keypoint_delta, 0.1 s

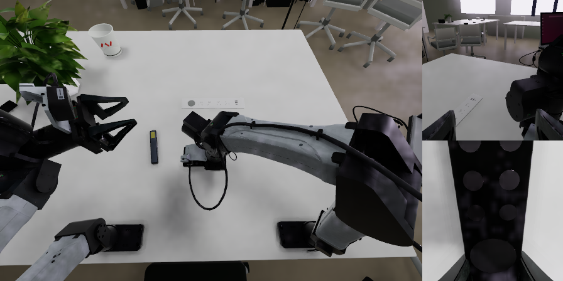R 8 536 176, -5 100 4, -2 -5 100, 35. L -187 276 202, 87 1 49, 49 -1 -87, 64. Camera 567, 0 90 44, 100 0 0

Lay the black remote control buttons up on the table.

R505516497514499521516504452 L500500500502500496498500504
